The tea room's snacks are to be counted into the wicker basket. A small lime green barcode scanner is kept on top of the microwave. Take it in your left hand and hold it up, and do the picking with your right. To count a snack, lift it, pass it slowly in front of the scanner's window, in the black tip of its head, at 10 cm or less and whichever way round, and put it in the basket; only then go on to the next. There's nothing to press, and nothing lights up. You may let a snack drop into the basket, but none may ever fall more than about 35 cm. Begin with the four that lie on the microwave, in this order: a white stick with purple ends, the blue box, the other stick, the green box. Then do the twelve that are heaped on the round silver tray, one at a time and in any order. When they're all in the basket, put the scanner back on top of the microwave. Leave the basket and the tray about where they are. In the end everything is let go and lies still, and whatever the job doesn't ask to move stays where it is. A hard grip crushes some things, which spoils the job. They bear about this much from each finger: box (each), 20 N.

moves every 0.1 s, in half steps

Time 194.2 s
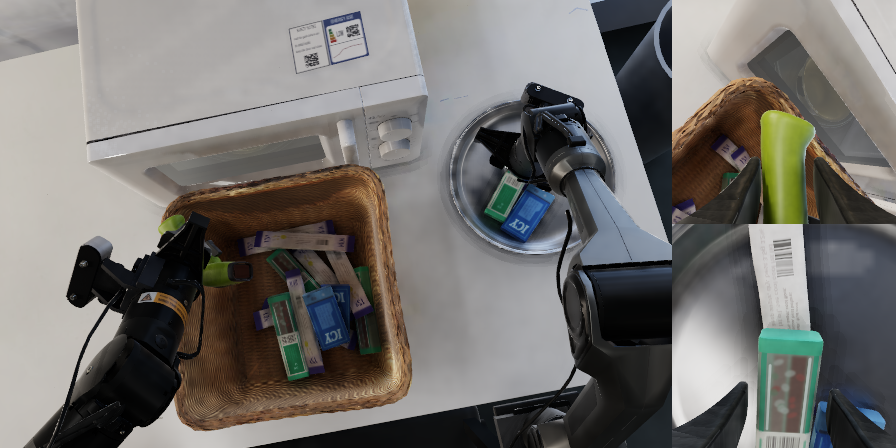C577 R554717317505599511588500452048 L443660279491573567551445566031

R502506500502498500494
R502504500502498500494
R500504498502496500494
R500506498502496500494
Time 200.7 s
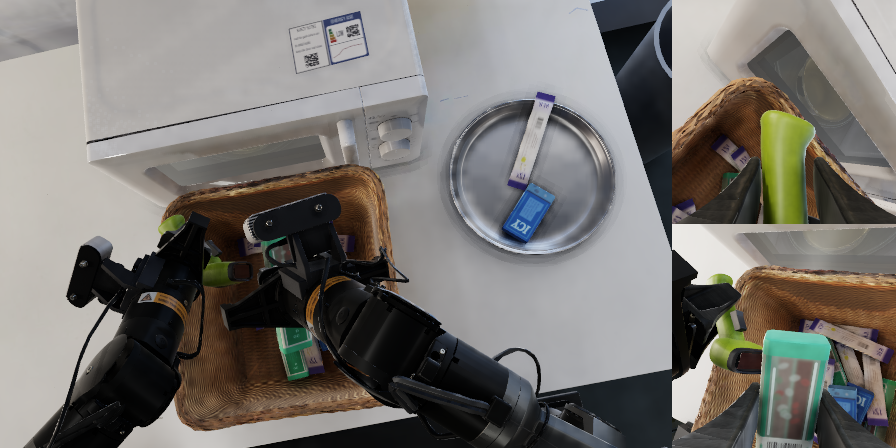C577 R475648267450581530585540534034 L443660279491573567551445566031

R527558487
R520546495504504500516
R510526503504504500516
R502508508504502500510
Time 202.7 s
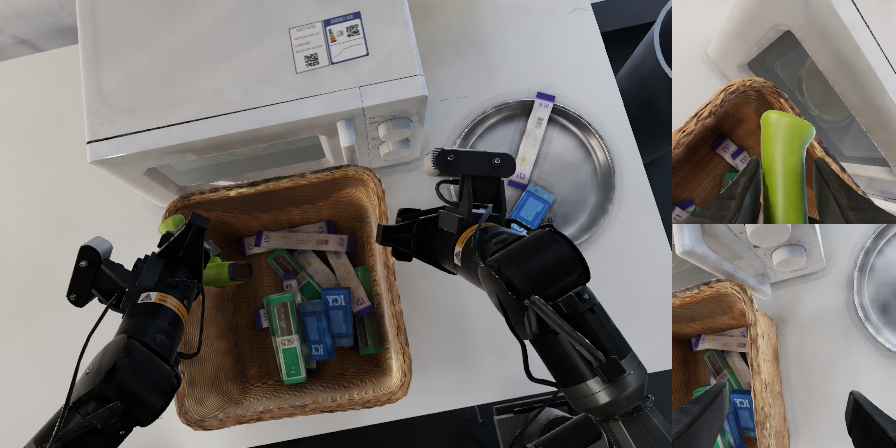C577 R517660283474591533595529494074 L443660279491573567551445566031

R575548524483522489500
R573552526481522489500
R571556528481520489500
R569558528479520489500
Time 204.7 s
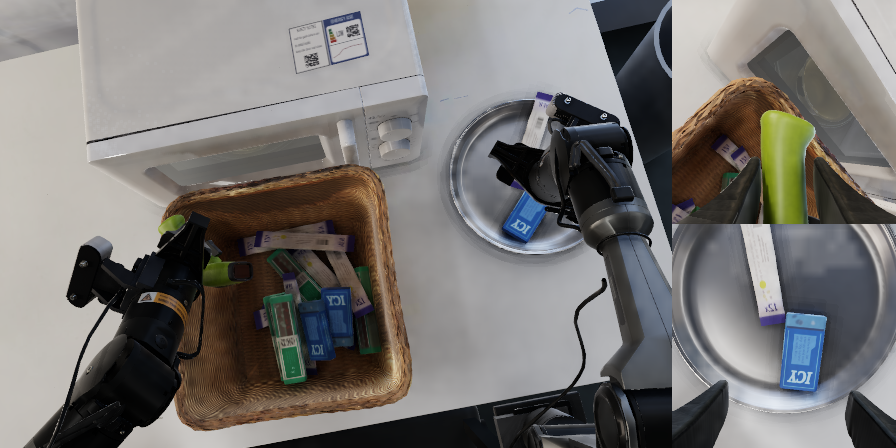C577 R554693303503599511585503448074 L443660279491573567551445566031

R517518511496508498500
R515516511496508498500
R512512509496506498500
R510508507
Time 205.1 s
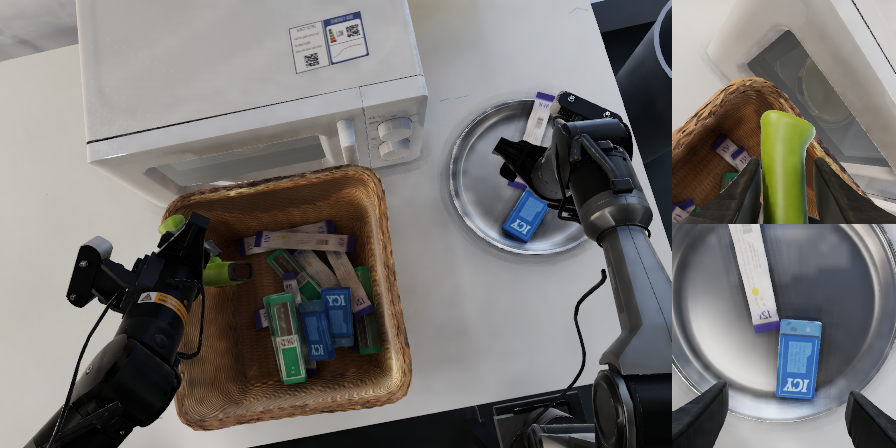C577 R555694304504599510584502446074 L443660279491573567551445566031

R508506504
R506506502
R506506502
R506506502
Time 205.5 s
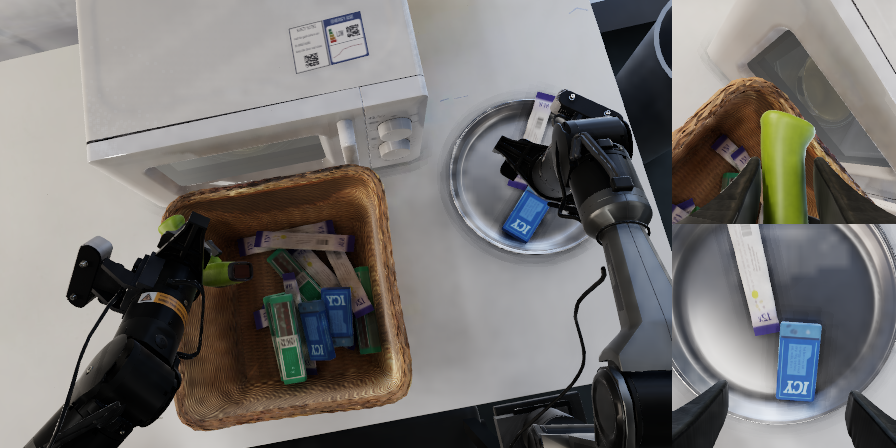C577 R556695304504599510584502446074 L443660279491573567551445566031

R504506500
R502504498
hold
hold
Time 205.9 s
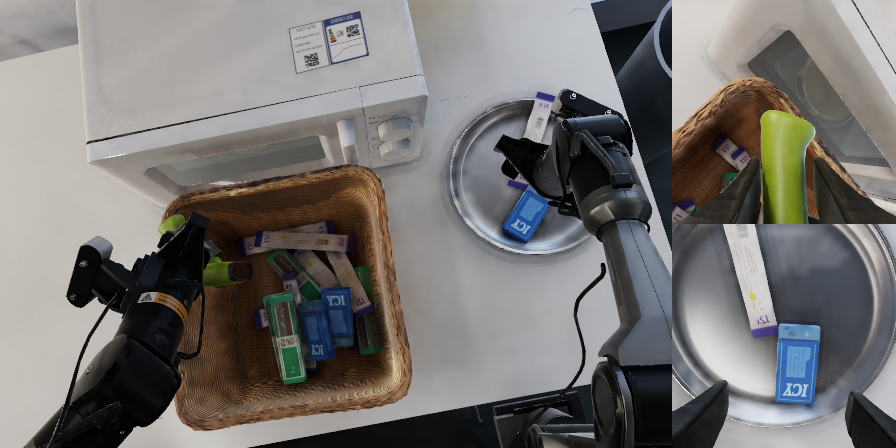C577 R556695305505599510584501445074 L443660279491573567551445566031

hold
R502528492494498504495
R505558484490496507495
R503570480488496507494
R499582480487496509494
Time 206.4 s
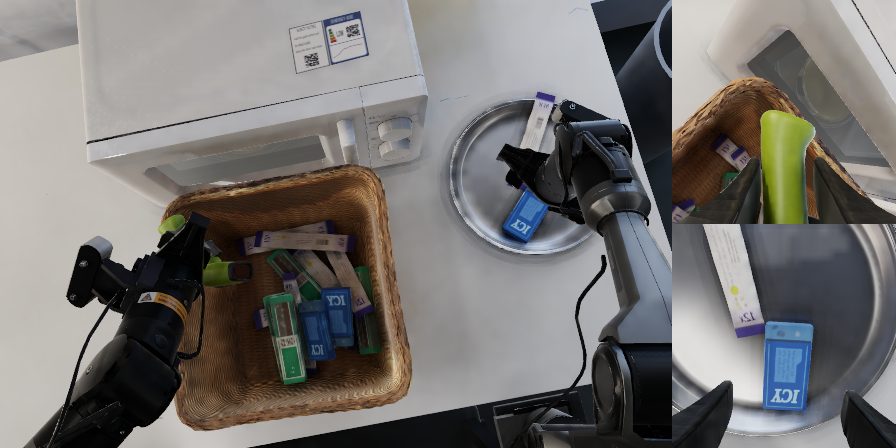C577 R558701303504600505584500445068 L443660279491573567551445566031

R495586482489496509494
R495576484491496510495
R495564490496498508500
R494554494
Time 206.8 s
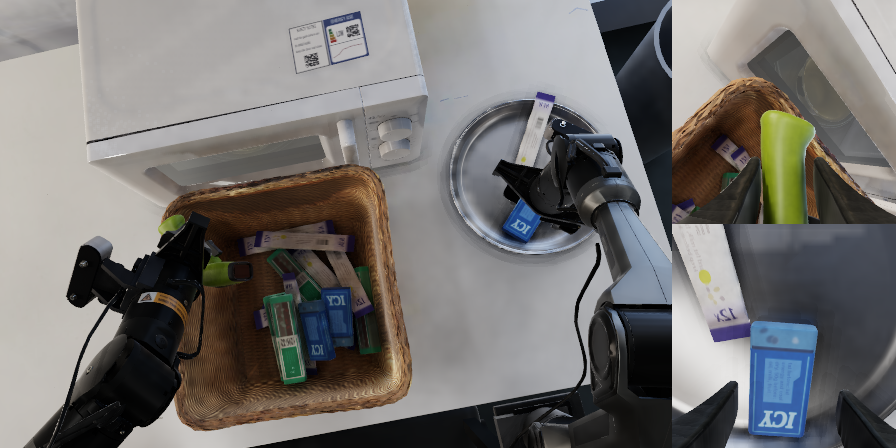C577 R558714300500600499585499447061 L443660279491573567551445566031

R494544498
R494538496
R494524496502500502495
R494514496500498502495
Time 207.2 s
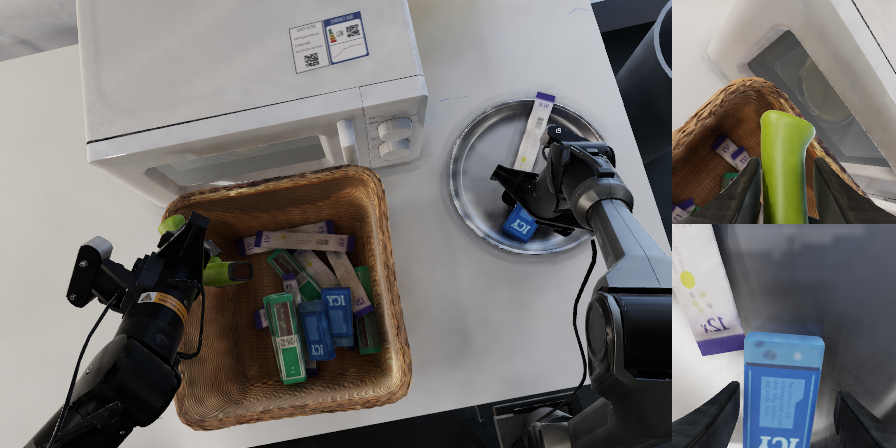C577 R558719300499600499585500447059 L443660279491573567551445566031

R494508496500500502494
R494506496500500502494
R494504496500500502494
R494504496500500502494
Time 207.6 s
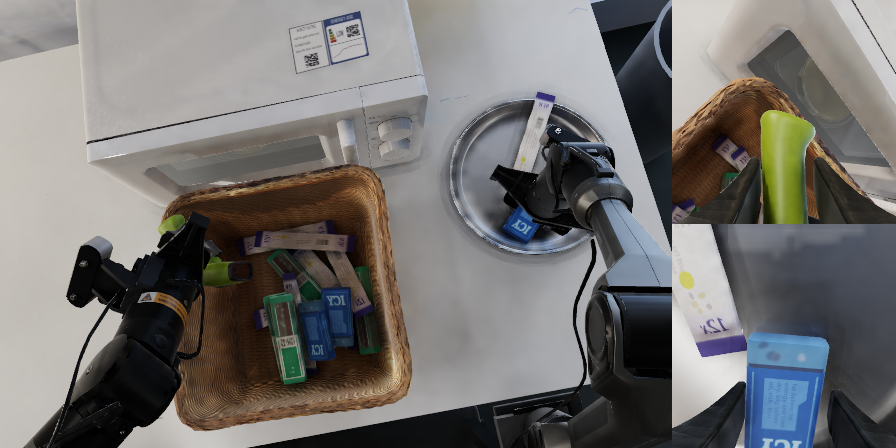C577 R558720300499600499585500447050 L443660279491573567551445566031

R494504496500500502494
R494504496500498502494
R496502496500498500494
R498502496
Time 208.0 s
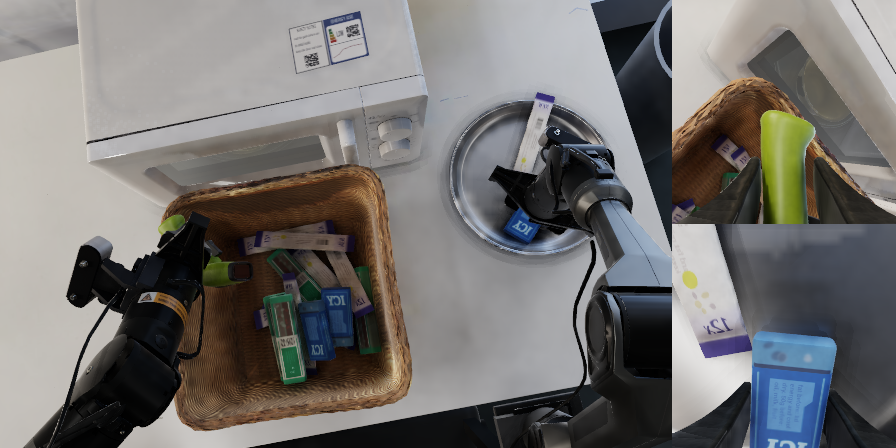C577 R558720300498600500585501447044 L443660279491573567551445566031

hold
hold
hold
R500486498498500500495
R500470498498500500507
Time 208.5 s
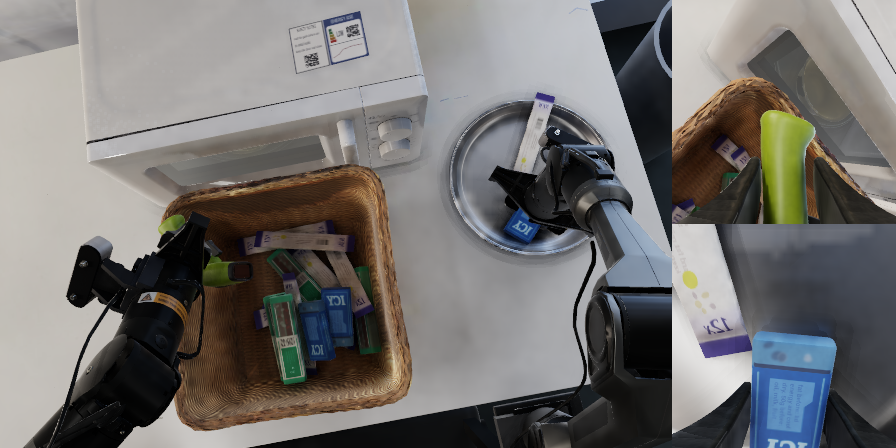C577 R558720300498600500585501447043 L443660279491573567551445566031

R500450500
R500430504
R493404510506498502500
R487386509512496505500
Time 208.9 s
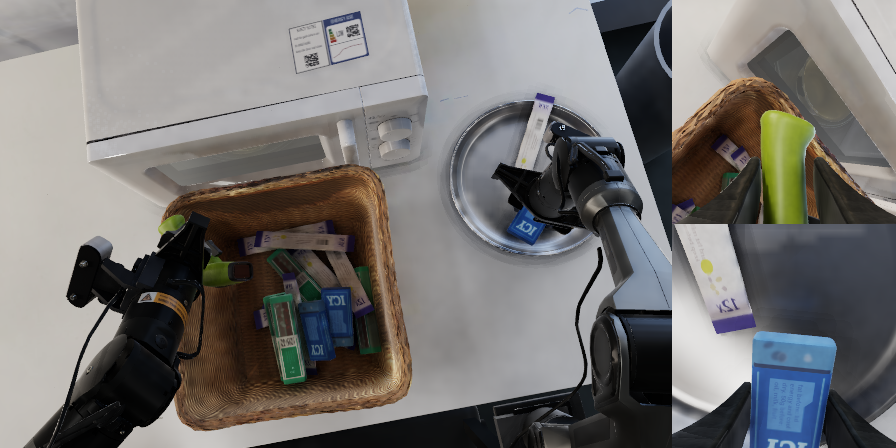C577 R557713299498600498585500447043 L443660279491573567551445566031

R466376500521490511500
R446374493529484518500
R433374488535480522500
R427378480535478524500
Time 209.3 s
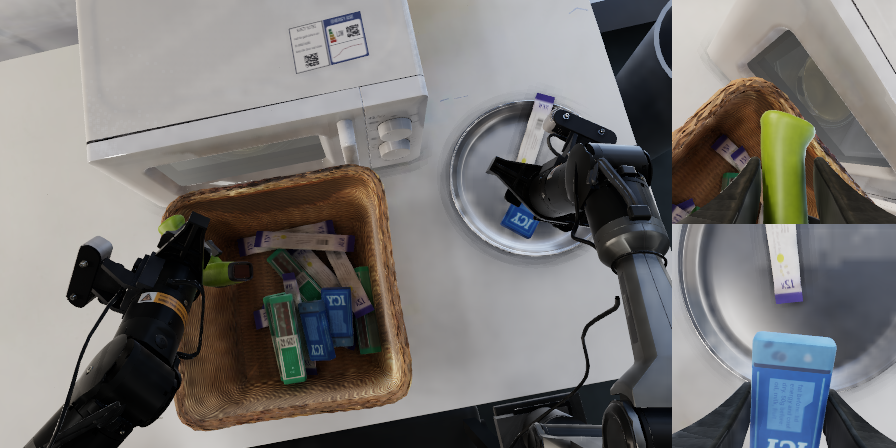C577 R551694298491599511588514454043 L443660279491573567551445566031

R427380478533478524500
R427380476535478524500
R425378476535478524500
R425376478537478524500
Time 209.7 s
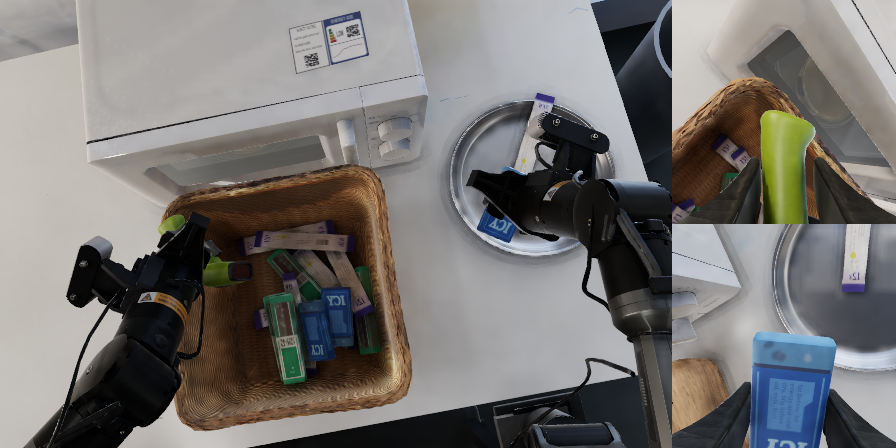C577 R538674293474592528589534470043 L443660279491573567551445566031

R425376478537478524500
R425370480539476524500
R449404487527484518500
R472440494517490511500
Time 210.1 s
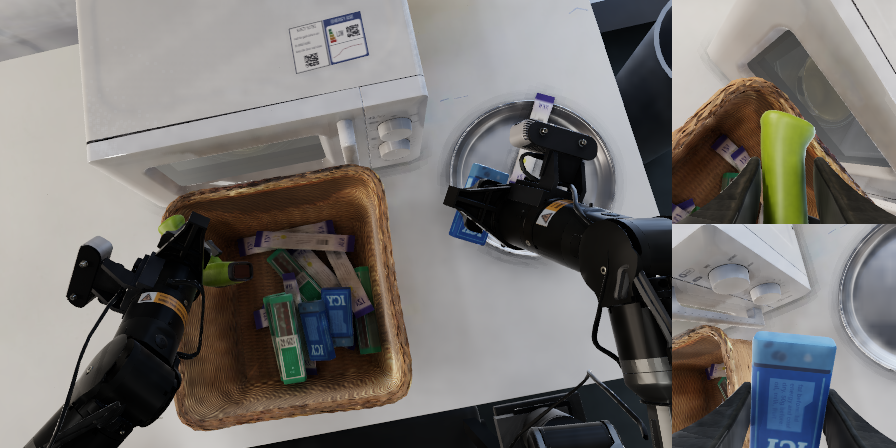C577 R528659290461584538587548486043 L443660279491573567551445566031

R490468499508496504500
R496476502506498502500
R498476504506498500500
R498476504508498500500
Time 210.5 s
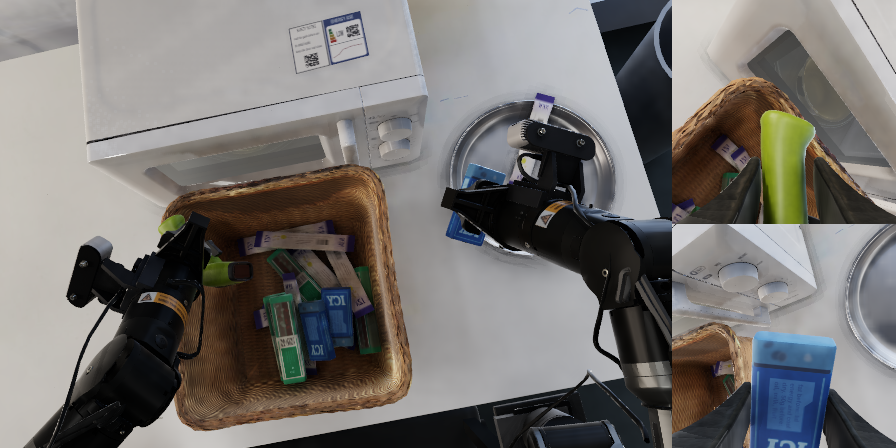C577 R527658289459583539587548487043 L443660279491573567551445566031

R498480504506500500500
R498488502
R500492500
hold
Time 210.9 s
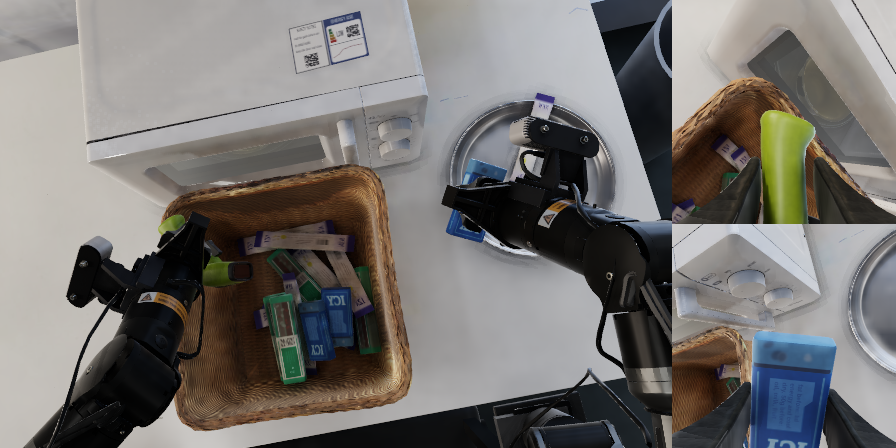C577 R527656290459582540586549488043 L443660279491573567551445566031

hold
hold
hold
R474486497504494498500
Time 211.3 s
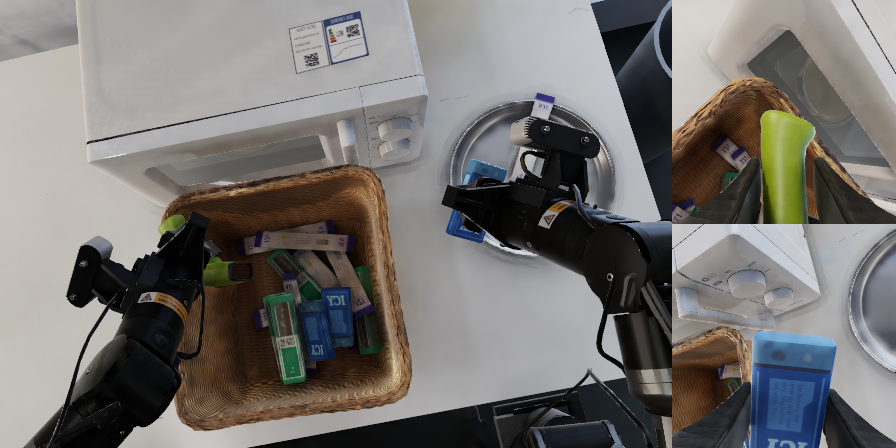C577 R527656290459582540586549488043 L443660279491573567551445566031

R448472493506488494500
R430462490508484492500
R426468492511484491500
R424480494509484490500
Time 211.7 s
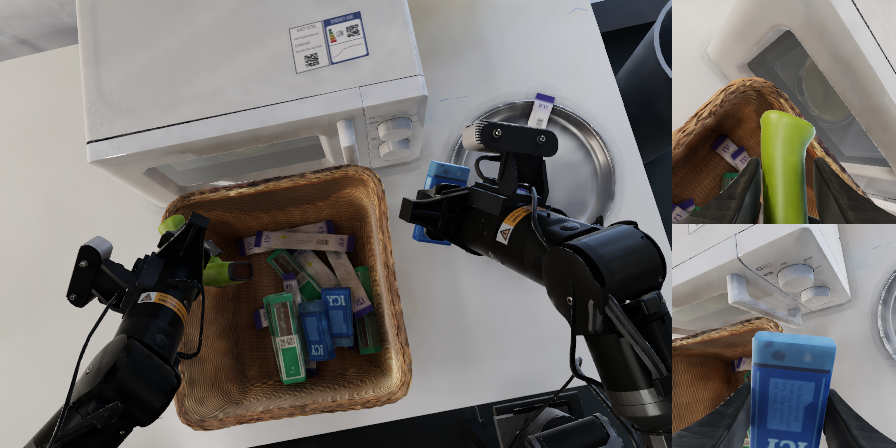C577 R515648287457580541588547500043 L443660279491573567551445566031

R422490496507484488500
R418498501509484490500
R416502503511486491500
R414504505511486491500
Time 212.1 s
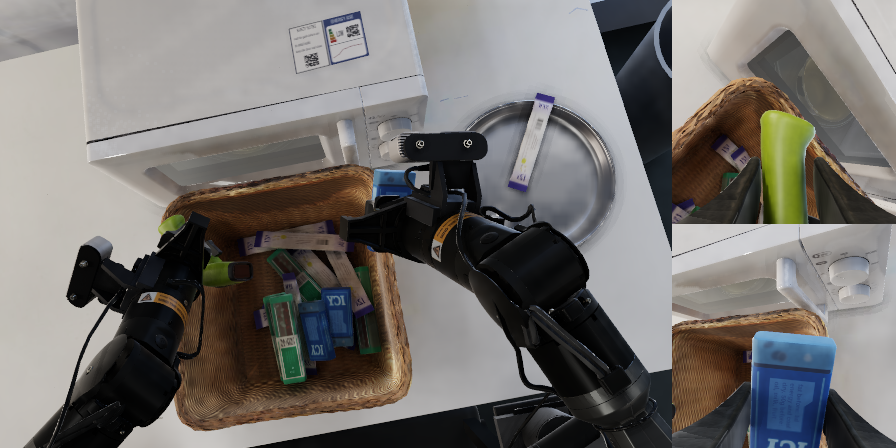C577 R501647285458581540590542511043 L443660279491573567551445566031

R414506503511484491500
R412508499513484491500
R412510495513484491500
R417508481513482491500
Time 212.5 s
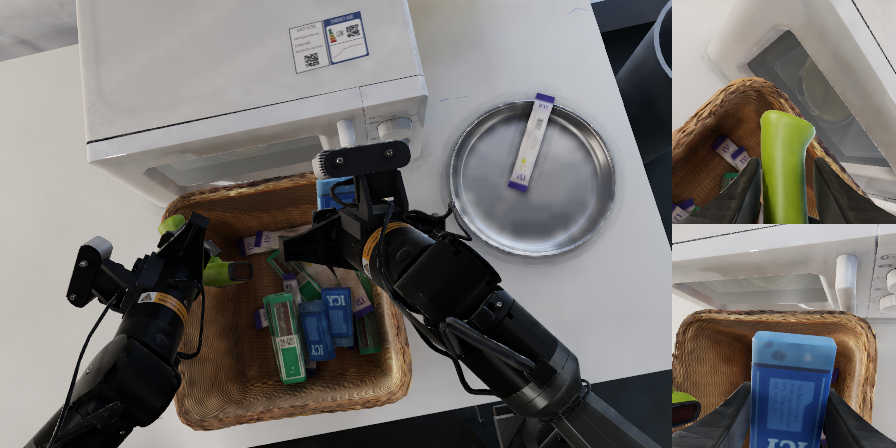C577 R487648282458581540591536523043 L443660279491573567551445566031

R424506468515480489500
R428506460515478489500
R446506463513484491500
R464508470508488492500
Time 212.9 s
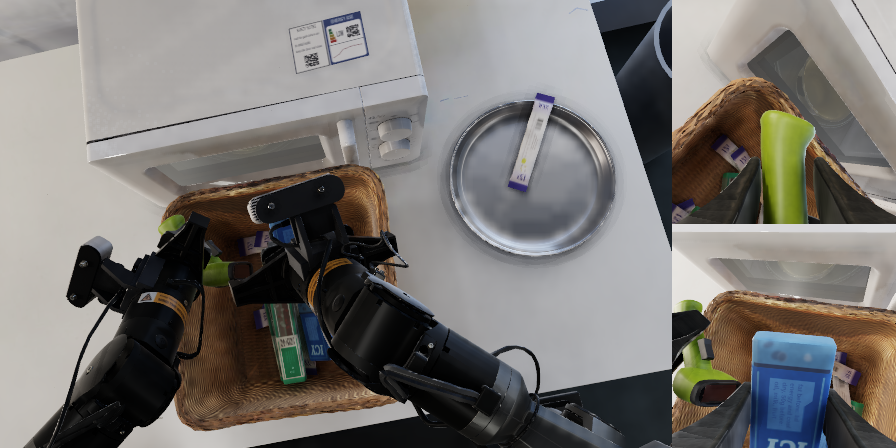C577 R477647275457580541589530536043 L443660279491573567551445566031

R480508473504494496500
R489508477
R495510476
R501510474
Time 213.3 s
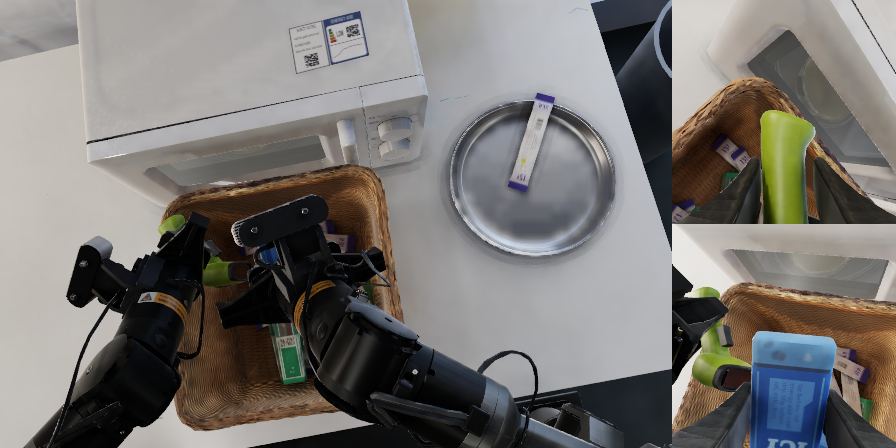C577 R474647270456580541588529538043 L443660279491573567551445566031

R506510472
R505508474
R505508474
R505510474
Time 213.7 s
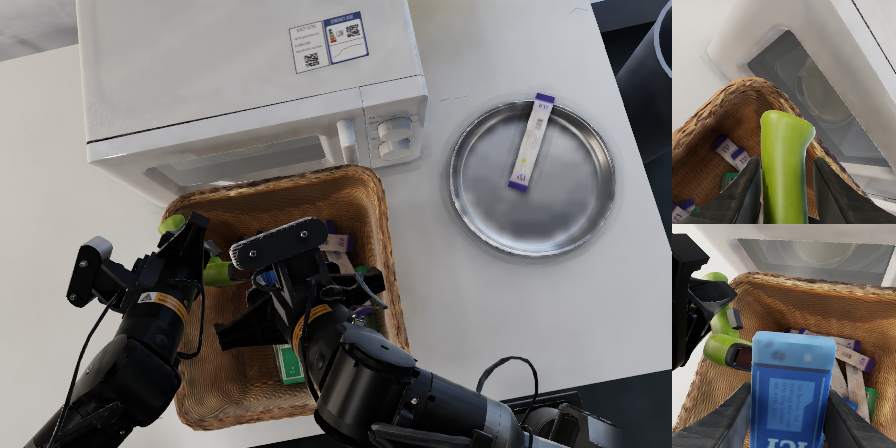C577 R474647266456580541588530537043 L443660279491573567551445566031

R520536473
R531560476
R529560484
R512536493504500500516
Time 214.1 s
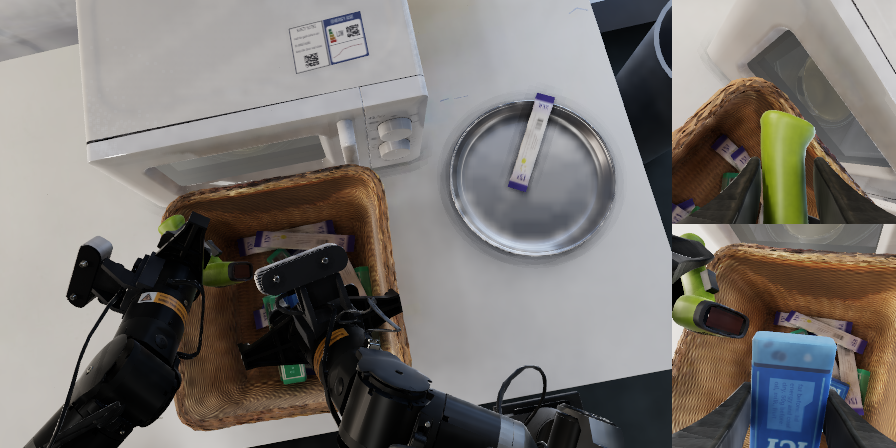C577 R479654261458581541589528536043 L443660279491573567551445566031

R500512500504500502516
R496502502504498502510
R498504502
R498506502
